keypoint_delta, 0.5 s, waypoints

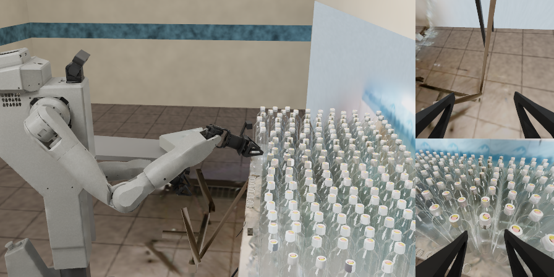R 216 684 1725, 92 37 11, 11 0 -99, 55. L -102 1090 2167, 75 64 16, 9 13 -99, 89. Base. Camera 992, 0 34 94, 100 0 0

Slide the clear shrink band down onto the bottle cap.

done
